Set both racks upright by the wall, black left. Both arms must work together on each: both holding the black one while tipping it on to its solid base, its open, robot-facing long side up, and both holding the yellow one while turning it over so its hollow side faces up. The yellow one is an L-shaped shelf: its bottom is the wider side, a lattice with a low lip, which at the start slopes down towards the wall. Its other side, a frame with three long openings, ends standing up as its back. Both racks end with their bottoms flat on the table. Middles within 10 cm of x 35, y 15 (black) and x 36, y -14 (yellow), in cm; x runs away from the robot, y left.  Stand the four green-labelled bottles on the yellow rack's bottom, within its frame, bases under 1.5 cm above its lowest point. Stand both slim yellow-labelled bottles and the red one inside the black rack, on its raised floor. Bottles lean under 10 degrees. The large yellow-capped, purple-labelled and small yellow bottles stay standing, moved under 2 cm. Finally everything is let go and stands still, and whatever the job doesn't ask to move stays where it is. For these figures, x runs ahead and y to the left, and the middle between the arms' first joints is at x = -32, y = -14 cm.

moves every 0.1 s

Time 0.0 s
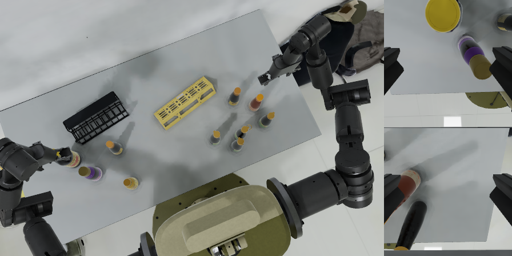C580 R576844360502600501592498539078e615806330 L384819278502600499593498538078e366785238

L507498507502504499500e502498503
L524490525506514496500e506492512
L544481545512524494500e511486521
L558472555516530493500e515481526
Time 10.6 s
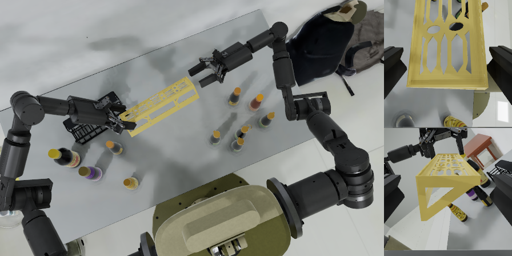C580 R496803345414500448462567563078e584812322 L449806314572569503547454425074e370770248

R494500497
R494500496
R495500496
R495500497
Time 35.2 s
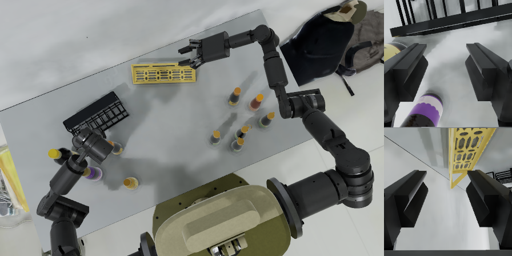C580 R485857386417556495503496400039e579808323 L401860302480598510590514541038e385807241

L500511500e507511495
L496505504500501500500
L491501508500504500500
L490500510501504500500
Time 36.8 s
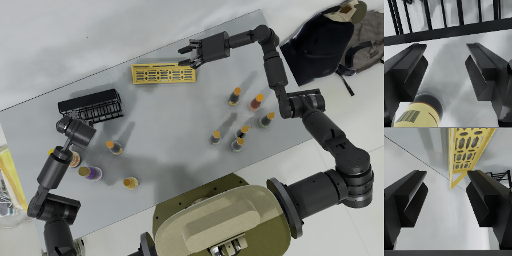C580 R485857386417556495503496400039e579808323 L388863317483597515598515512038e380801241

L492499512500507500500
L494499509500505500500
L494499510501505500500
L493500512500507500500
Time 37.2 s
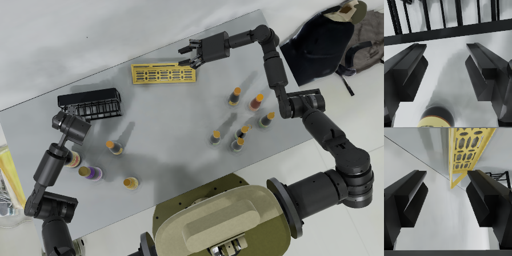C580 R485857386417556495503496400039e579808323 L385863321485597517599515503038e379798243

L493500513500507500500
L494499513500507500500
L495499510500506500500
L498495501
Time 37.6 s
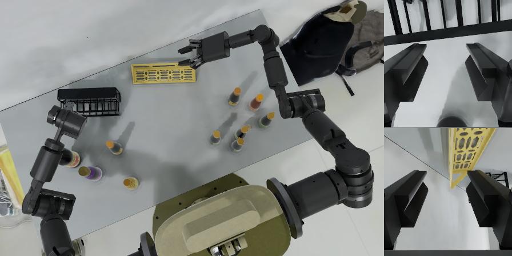C580 R485857386417556495503496400039e579808323 L383862326486597518599515494038e378795244

L500492493
L500489494
L500487497
L500486498
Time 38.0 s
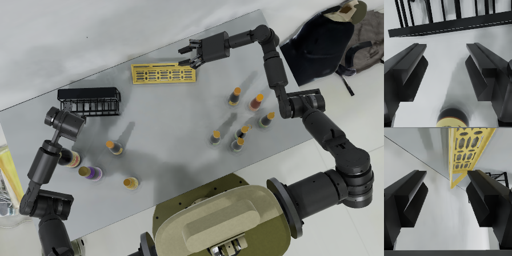C580 R485857386417556495503496400039e579808323 L383858324487597518599515493038e377794244

L500485499
L500485499
L500486499
L500490499
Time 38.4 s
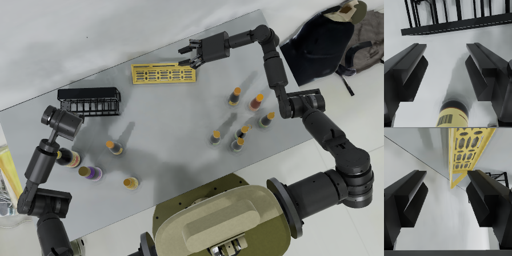C580 R485857386417556495503496400039e579808323 L383852323487597518599515493038e376792245

L500496500
hold
hold
hold
L499504500503499497500e496507492
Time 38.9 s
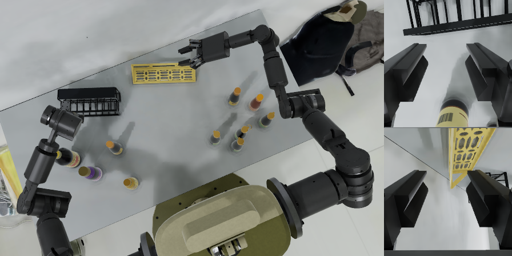C580 R485857386417556495503496400039e579808323 L383851324487597519599514493038e375793242

L494511502510498492500e489524472
L481514500517496489500e484538451
L467507496521494491500e484540437
L460497492520493495500e487531439
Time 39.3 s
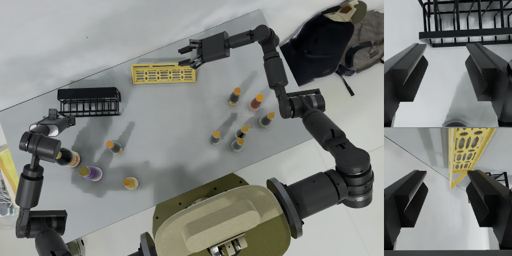C580 R485857386417556495503496400039e579808323 L374854324499590543600501502038e370805225

L469494491513495499500e492518458
L486497495505498500500e497506483
L496499499
hold
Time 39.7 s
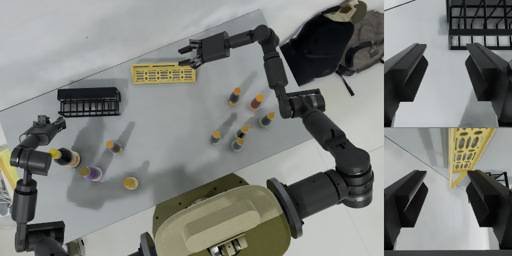C580 R485857386417556495503496400039e579809323 L368853322497587550600500505038e368809216

hold
hold
R497500498504499497500 L501505502
R494500495508499494500 L501509503
R493501493509499493500 L502510503
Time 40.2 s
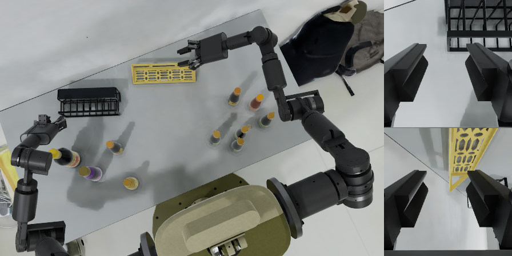C580 R484857384421561498504503400039e578811321 L368854323498586550600500505038e368810216

R493502493509499493500 L502510503
R493501494510499493500 L502511504
R493501494510499493500 L501510504
R493501494510499493500 L500511505
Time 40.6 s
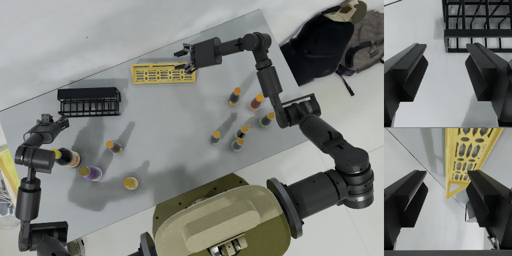C580 R481857382428569507506516402039e577814316 L369858325498586550600500505038e370811216

R494501494509499493500 L500512506
R496501496505500496500 L500508504
R496500497506500496500 L500508505
R495500496508499494500 L500511506
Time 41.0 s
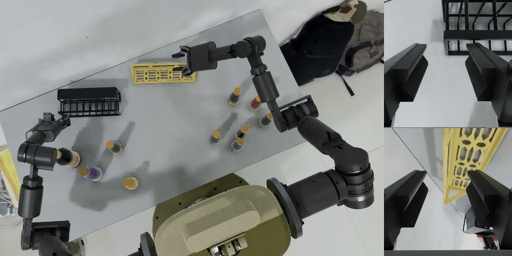C580 R479858380433573514508526404039e576816313 L369863327498586550600500505038e371812217

R495500496506499496500 L500507504
R496500496506500496500 L500507505
R495500495508500494500 L500511507
R495500496506499496500 L500508505
